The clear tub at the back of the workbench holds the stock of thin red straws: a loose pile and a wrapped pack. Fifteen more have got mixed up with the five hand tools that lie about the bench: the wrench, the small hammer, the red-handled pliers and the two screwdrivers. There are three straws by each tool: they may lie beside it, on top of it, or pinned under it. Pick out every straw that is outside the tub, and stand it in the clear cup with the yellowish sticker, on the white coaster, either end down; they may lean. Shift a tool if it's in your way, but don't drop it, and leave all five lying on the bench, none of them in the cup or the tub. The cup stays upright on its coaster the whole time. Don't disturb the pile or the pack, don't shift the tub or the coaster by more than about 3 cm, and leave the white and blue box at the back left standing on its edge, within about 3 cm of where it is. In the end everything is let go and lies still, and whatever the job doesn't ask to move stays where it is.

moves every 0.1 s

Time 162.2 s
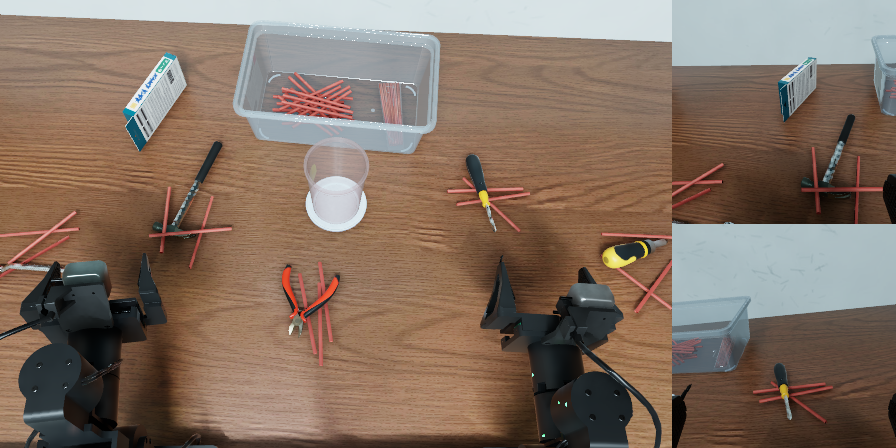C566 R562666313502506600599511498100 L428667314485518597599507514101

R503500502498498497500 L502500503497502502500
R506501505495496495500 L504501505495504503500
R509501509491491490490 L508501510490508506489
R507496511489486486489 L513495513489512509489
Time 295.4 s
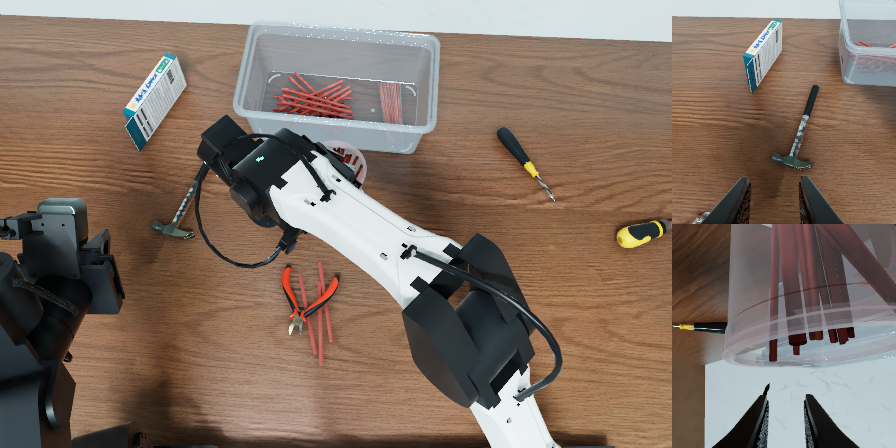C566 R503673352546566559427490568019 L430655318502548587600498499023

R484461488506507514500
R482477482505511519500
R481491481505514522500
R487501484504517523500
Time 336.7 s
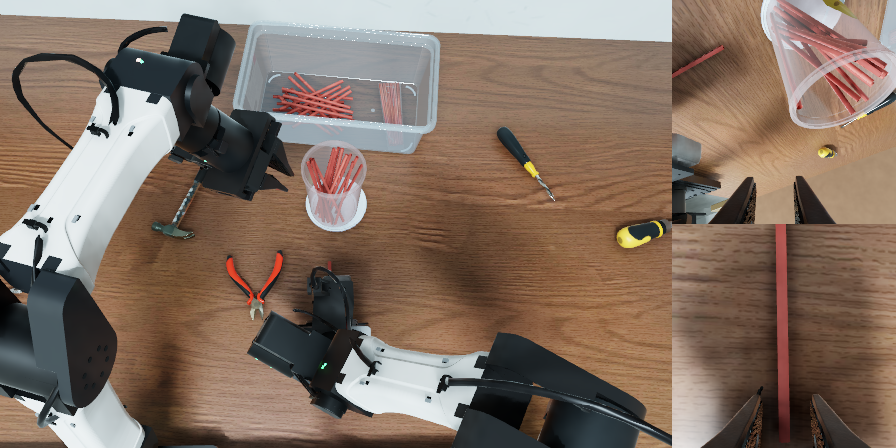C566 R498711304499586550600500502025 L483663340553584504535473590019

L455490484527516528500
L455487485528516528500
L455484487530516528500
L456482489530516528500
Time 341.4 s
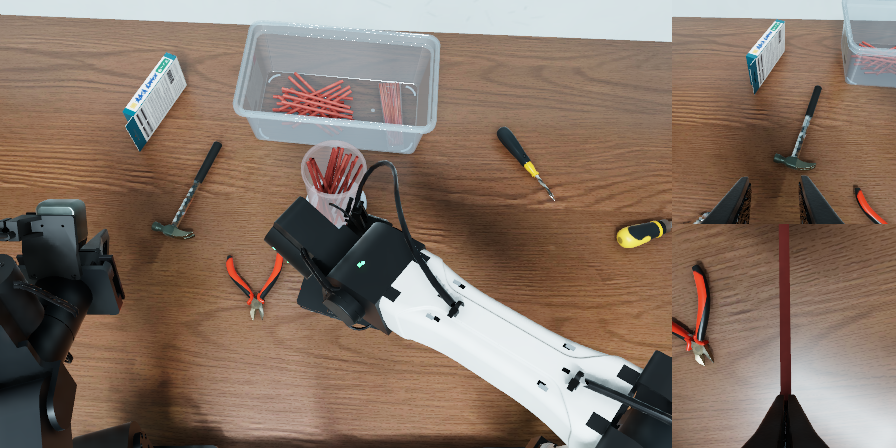C566 R501678309489597523594517470002 L430655318501548588600499500023

R489457511481518523498
R488457514481518523498
R487455516481518523498
R486452519483518524498
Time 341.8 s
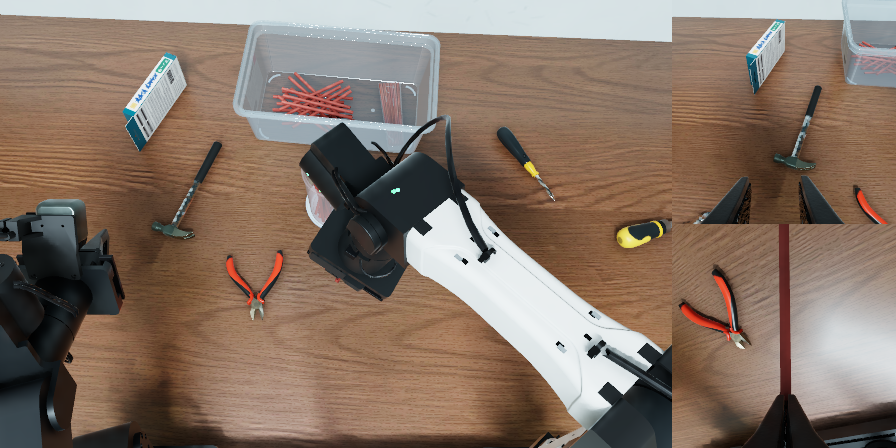C566 R501669313476597506581523447002 L430655318501548588600499500023

R486451520484518524498
R487453520483517523498
R488454522483517523498
R488456525484517523498
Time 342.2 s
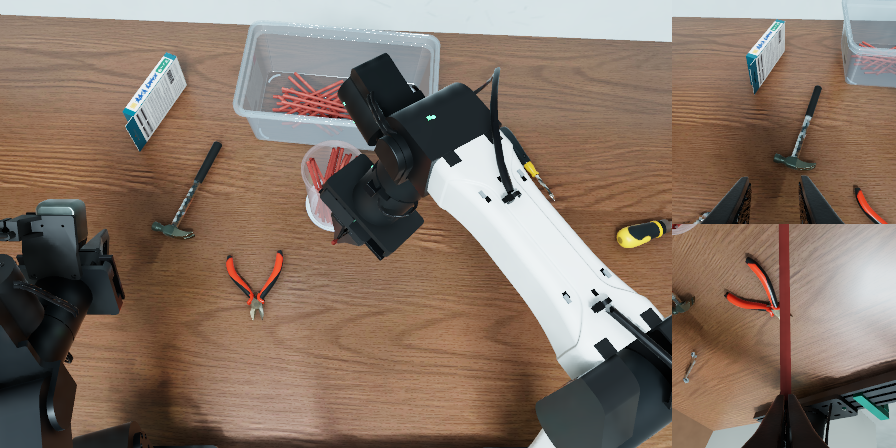C566 R500659321459591495564525427002 L430655318501548588600499500023

R489457526484518523498
R489459527484518523498
R490460528484518523498
R490463530484517522498
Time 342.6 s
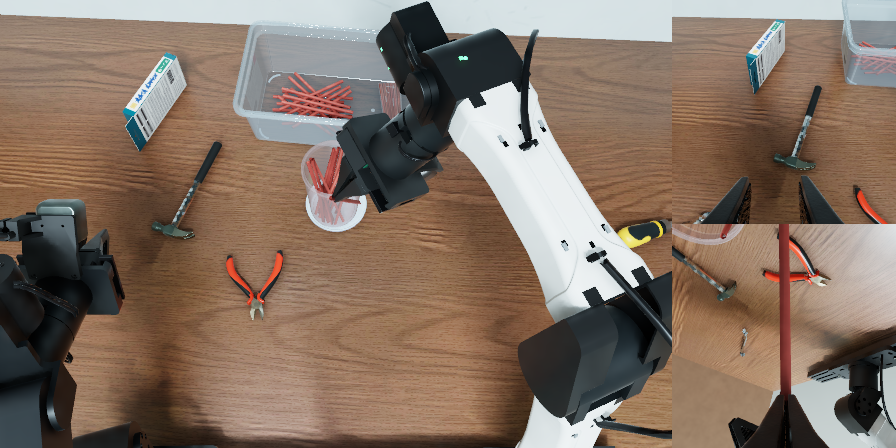C566 R499652330442581489543520412002 L430655318501548588600499500023

R491466532483517522498
R492471533483517522498
R493475533483518522498
R493479530484517520498
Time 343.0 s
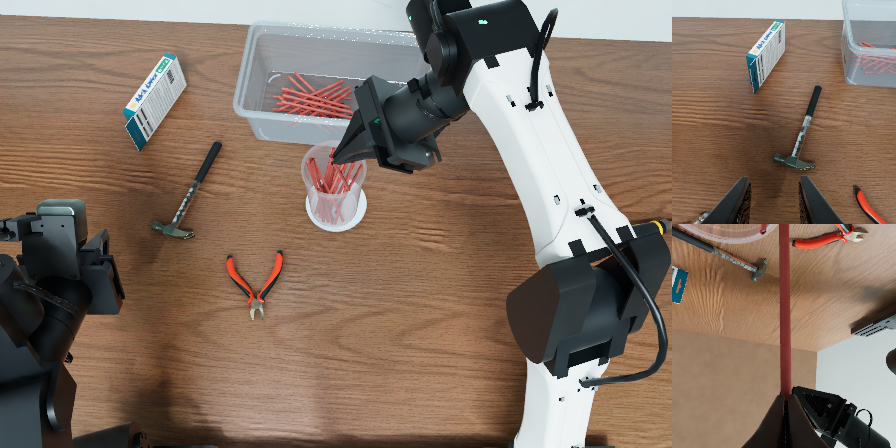C566 R499650341427567488523507403002 L430655318501548588600499500023

R493481528486515519498
R494482521489512516498
R496483516491510514498
R498484507493506510498
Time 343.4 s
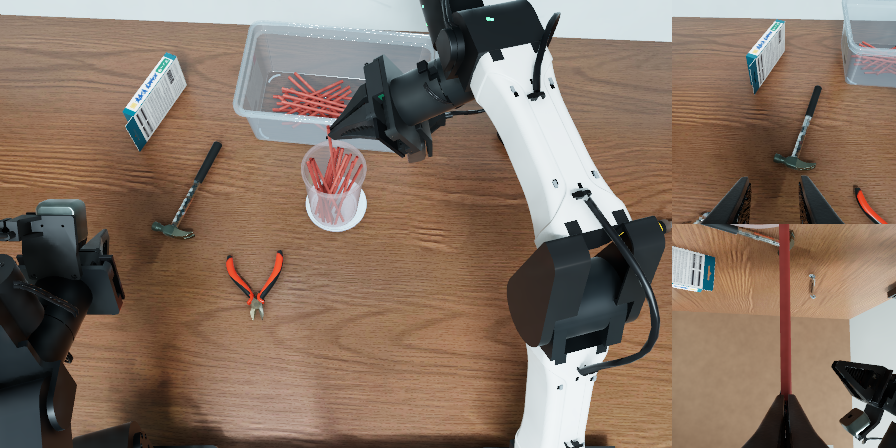C566 R497649349418556492510500400002 L430655318501548588600499500023

R499487501494503507498
R500488500497502505498
R500489501499501504498
R501489500500501504498
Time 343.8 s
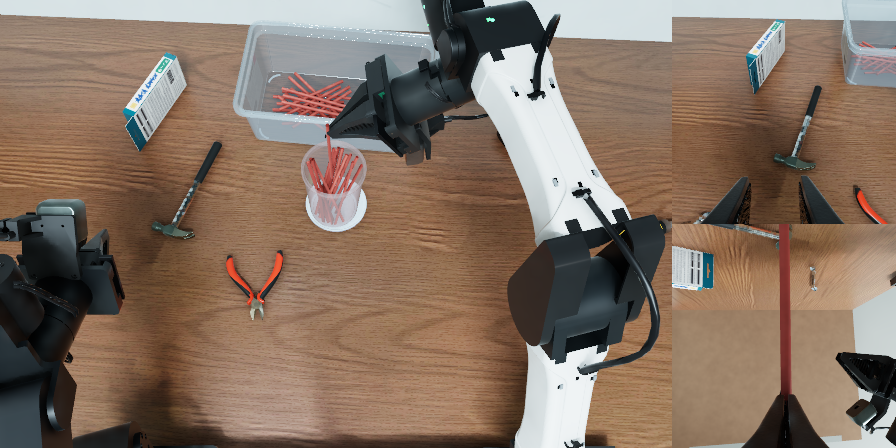C566 R497649349417554491508496400002 L430655318501548588600499500023

R501489501500501504498
R501490500501501503498
R500491500
R500493499
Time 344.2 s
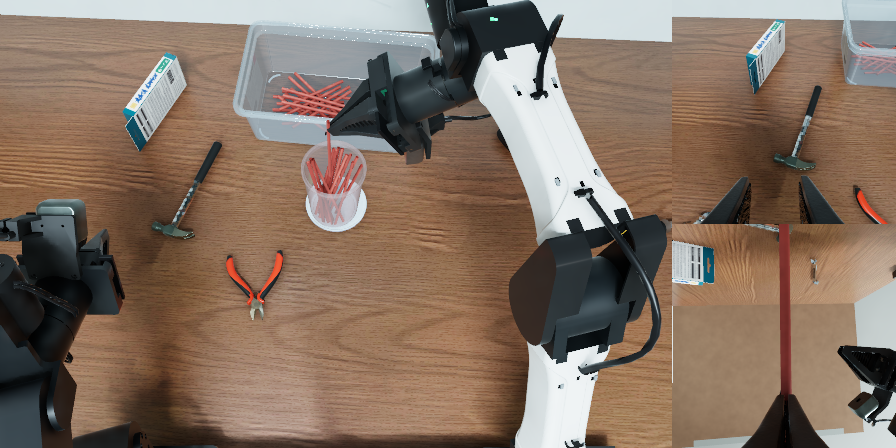C566 R497648349415552492507496400002 L430655318501548588600499500023

R500494499
R501494499
R501494499
R501495499
R501495499
R501495498
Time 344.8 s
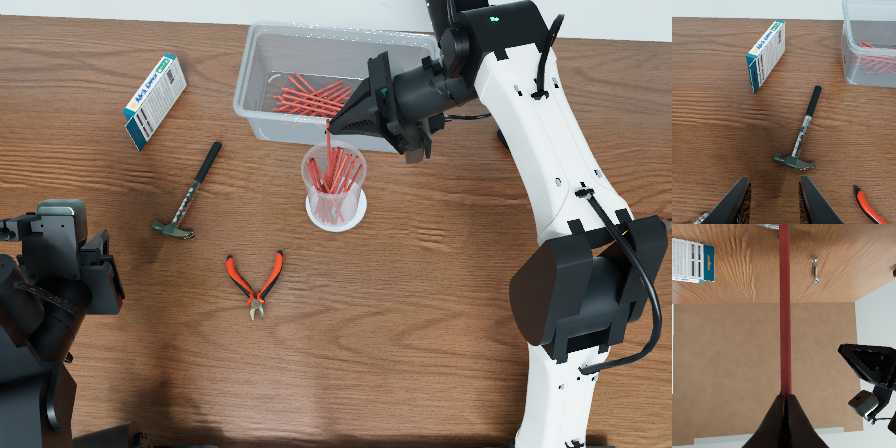C566 R497647349415552492507496400002 L430655318501548588600499500023

R500496499
hold
hold
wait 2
R500506499501499500498
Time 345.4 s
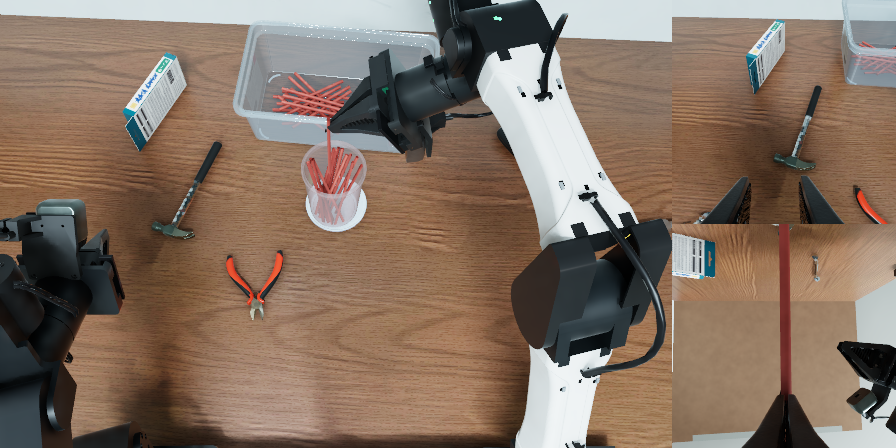C566 R497646349415552493507498400002 L430655318501548588600499500023

R501510497502499501498
R501526497
R501538497
R501546498
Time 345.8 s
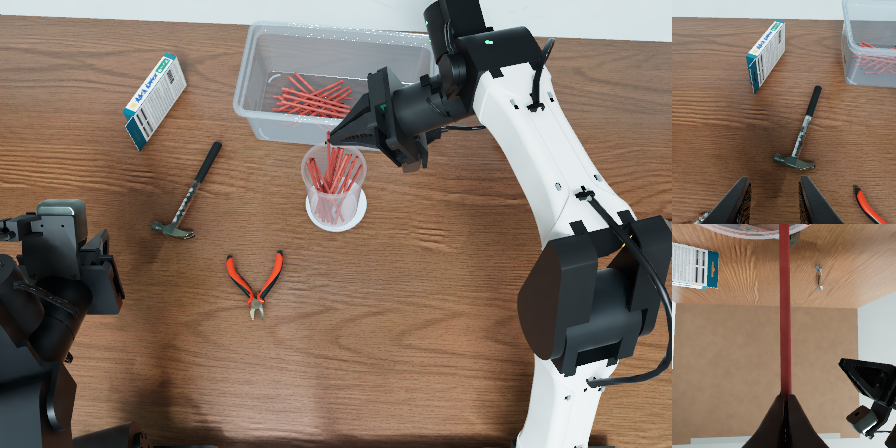C566 R497656349414551494507500400002 L430655318501548588600499500023

R501550498
R501542498
R501536498
R501533499498500500498
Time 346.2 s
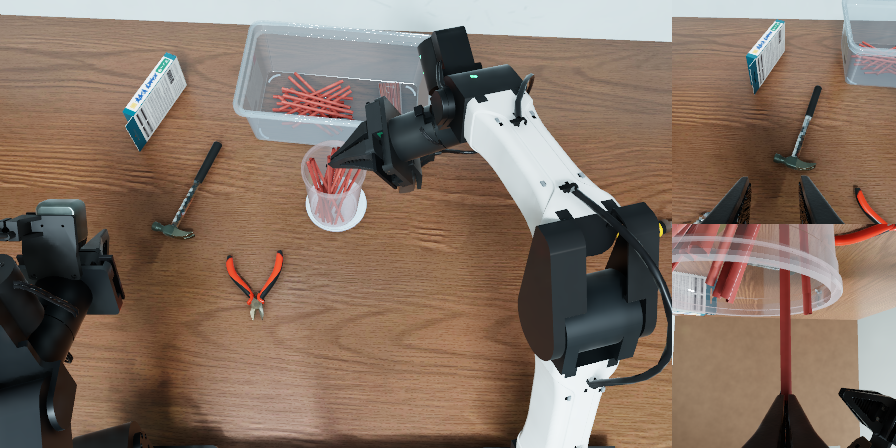C566 R497668349414551494507501400002 L430655318501548588600499500023

R500535499496499499498
R500528498495499499498
R500522500495499499498
R500520500496499499498
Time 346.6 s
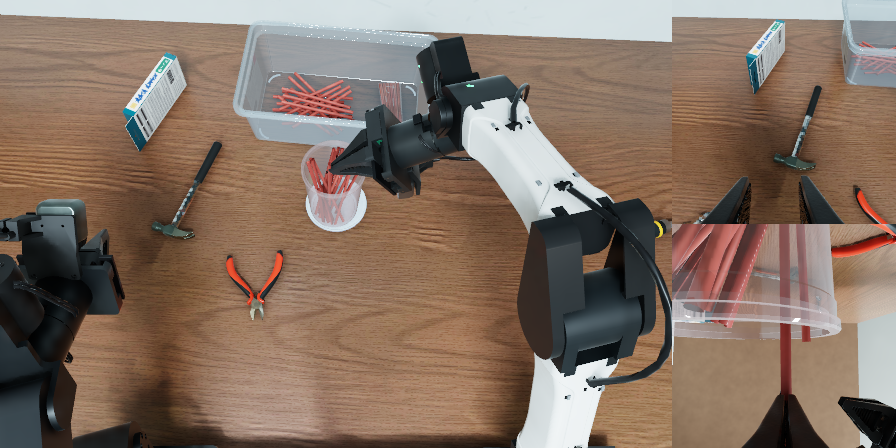C566 R497672349414551494507500400002 L430655318501548588600499500023

R500518500496499499498
R500518500496499499498
R500518500496500499498
R500514500497500499498
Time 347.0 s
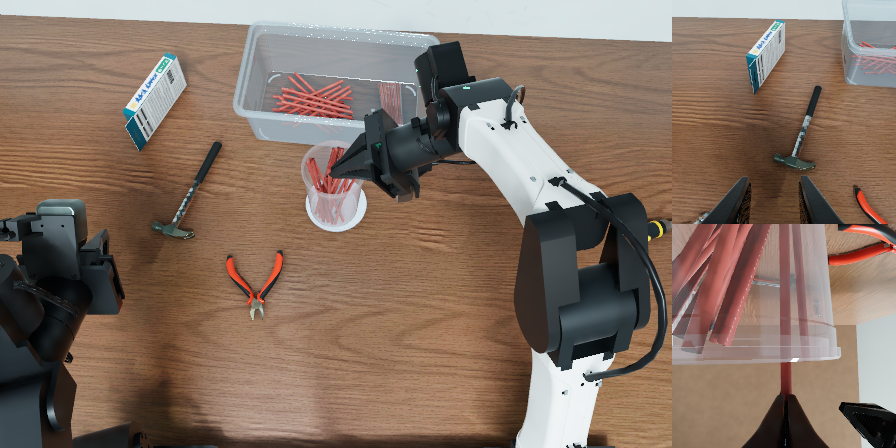C566 R497675349415552493507498400002 L430655318501548588600499500023

R500507499
R500503500
hold
hold
hold
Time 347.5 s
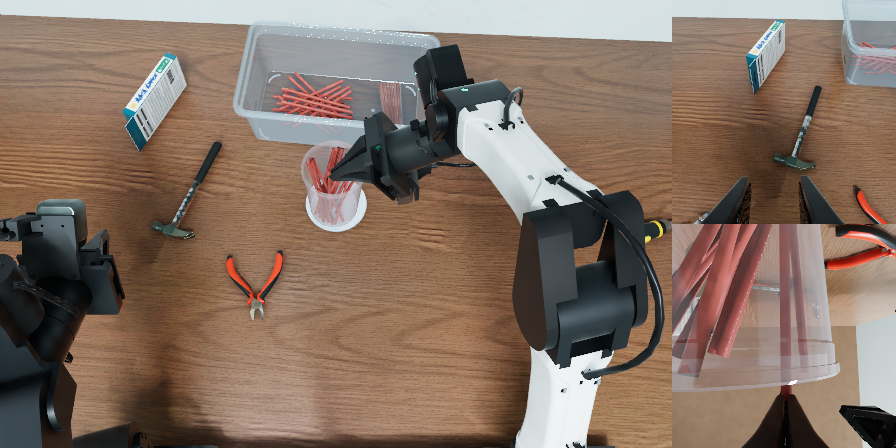C566 R497676349415552492507497400002 L430655318501548588600499500023

hold
hold
hold
R500500500500500500518
R500500500500500500518
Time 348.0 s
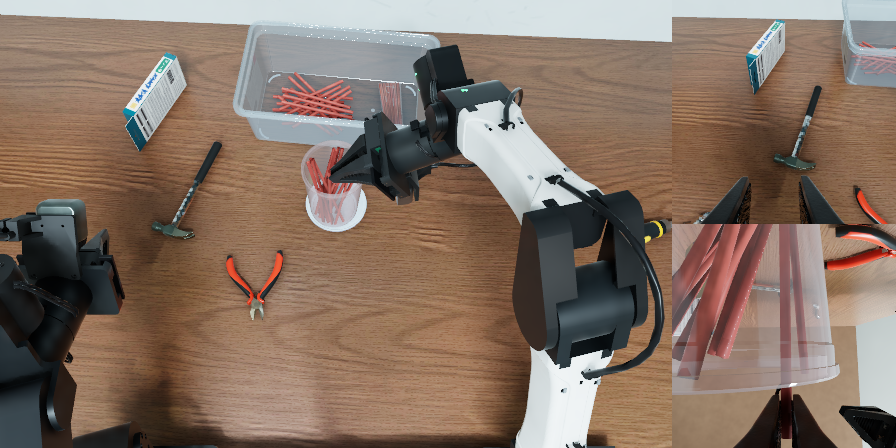C566 R497676349415552492507497400012 L430655318501548588600499500023

R500479504504500501512
R500458507508500502500
R515450512509503502500
R530447516511506502500
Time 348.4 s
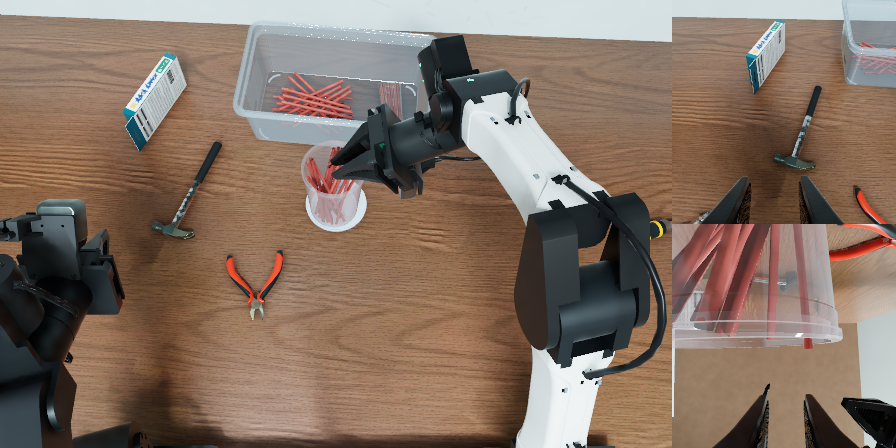C566 R500672350415552494505496400019 L430655318501548588600499500023

R549448517513511502500
R558445518516514502500
R565448515515517501500
R569458511511518500500
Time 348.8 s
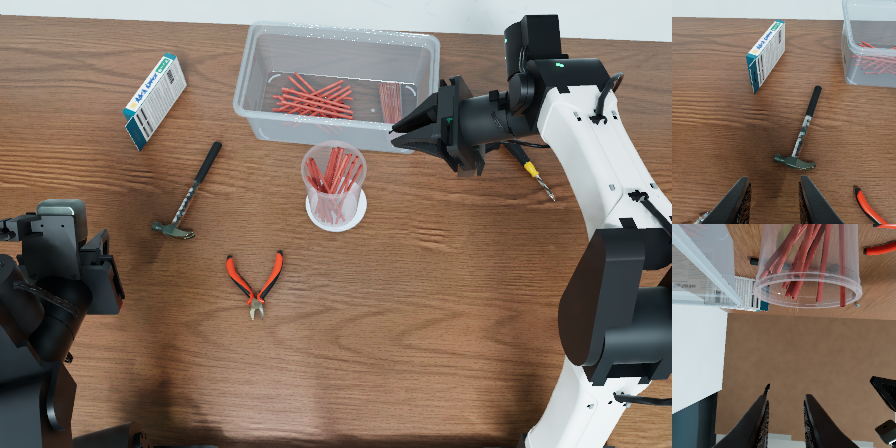C566 R521660356415551514487506401019 L430655318501548588600499500023

R570469510508519499500
R571475511507519499500
R570478510507519499505
R570479511507519499505
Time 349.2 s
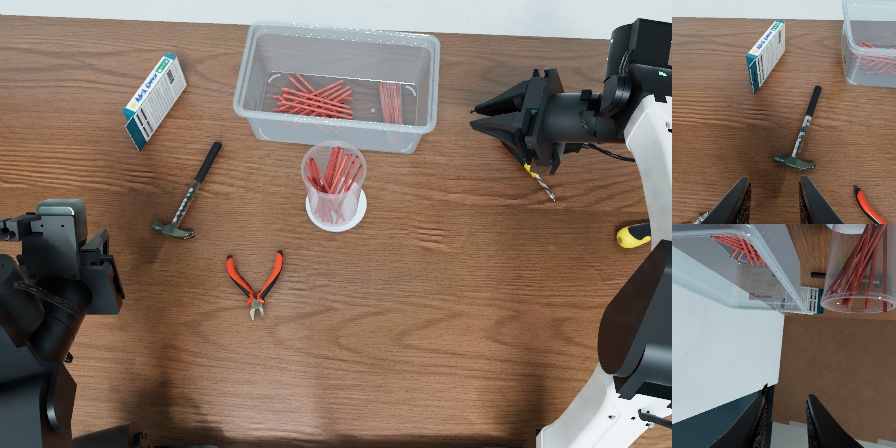C566 R547657361421550536464510407022 L430655318501548588600499500023

R562480510508517499500
R555479509508515499500
R539482506507511499500
R528485503505508499500
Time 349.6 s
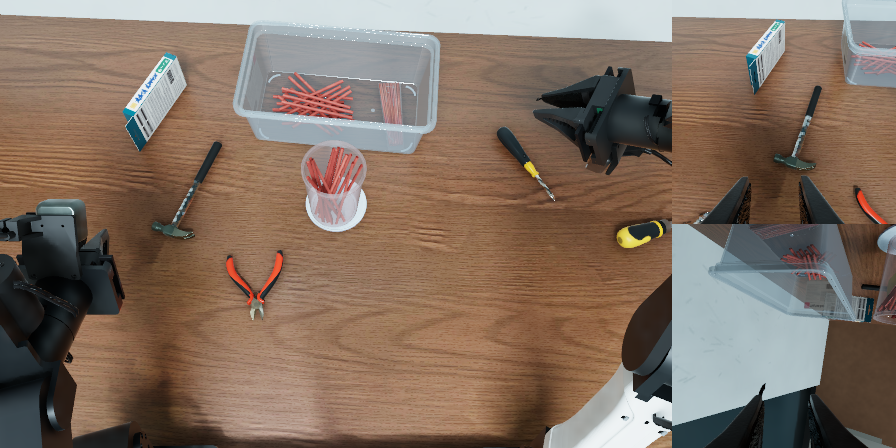C566 R566656365429549551450516415023 L430655318501548588600499500023

R513486500504505500500
R504487499503502500500
R499487497
R498486497
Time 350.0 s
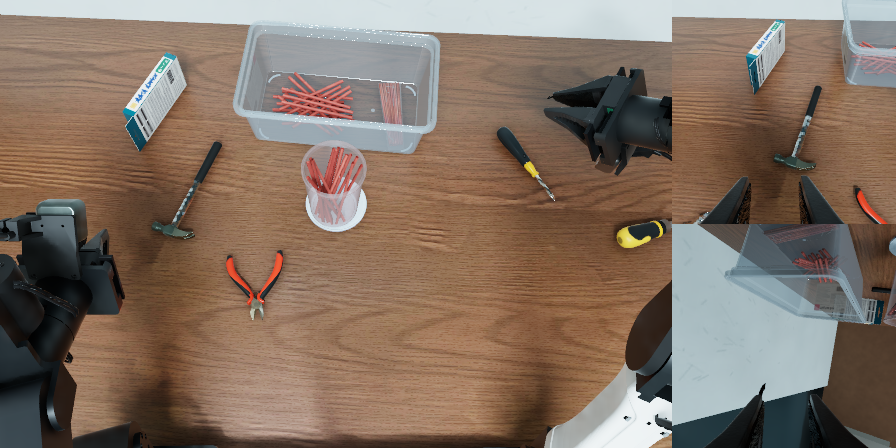C566 R569656365431548554447517417023 L430655318501548588600499500023

R498486497
R498486497
R498486497
R498487497
R499490498
R499495499
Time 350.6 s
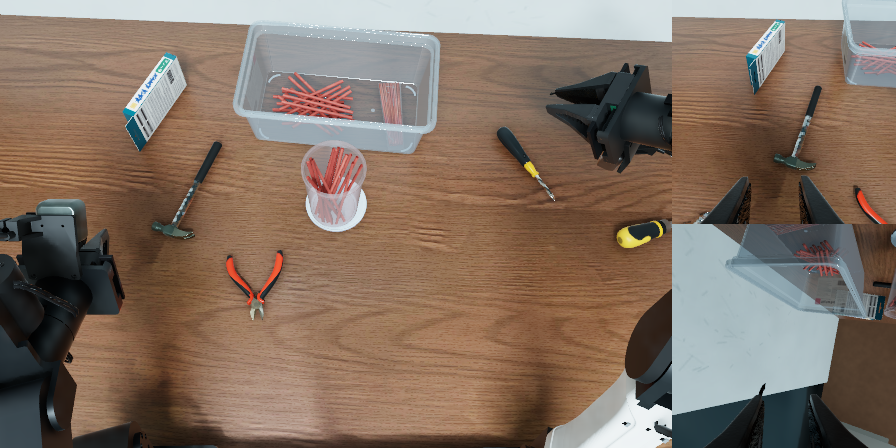C566 R568653364431547555447519417023 L430655318501548588600499500023

hold
hold
hold
hold
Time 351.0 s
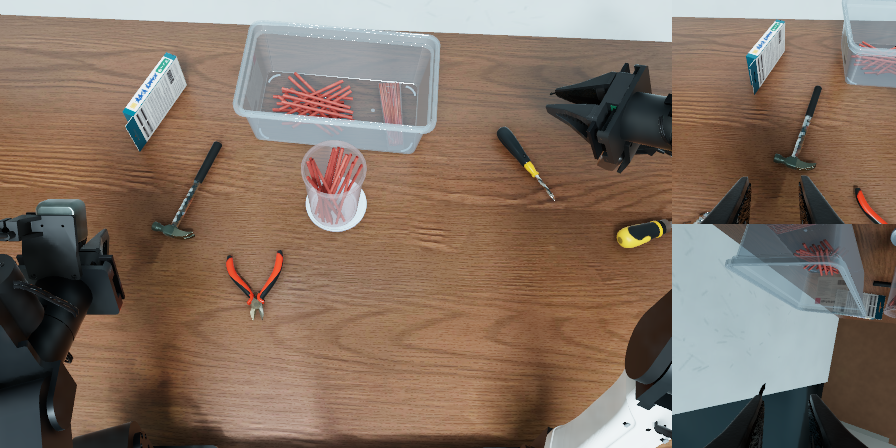C566 R568653364431547555447519417023 L430655318501548588600499500023

hold
hold
hold
hold
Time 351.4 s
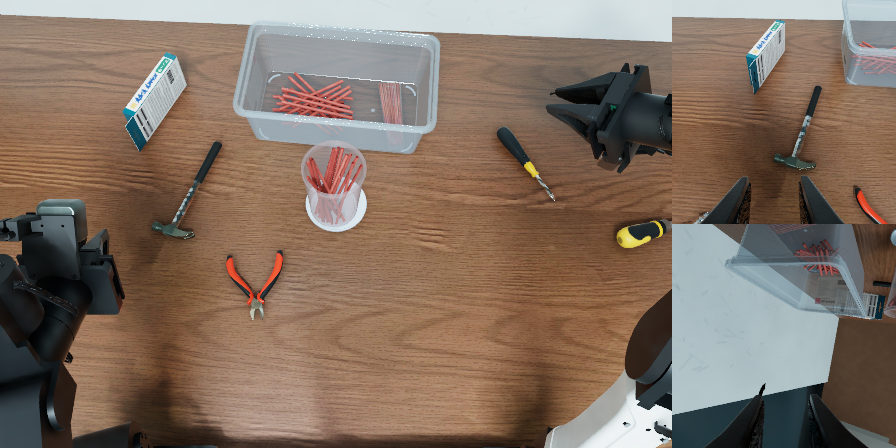C566 R568653364431547555447519417023 L430655318501548588600499500023

hold
hold
hold
hold
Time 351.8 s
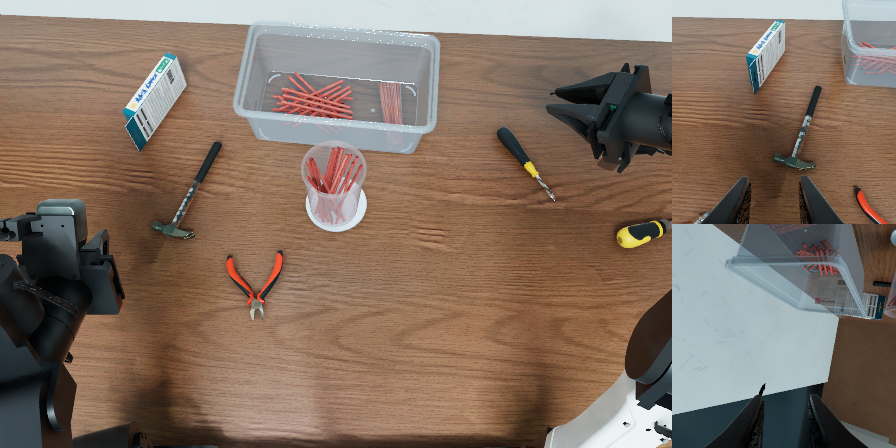C566 R568653364431547555447519417023 L430655318501548588600499500023

done
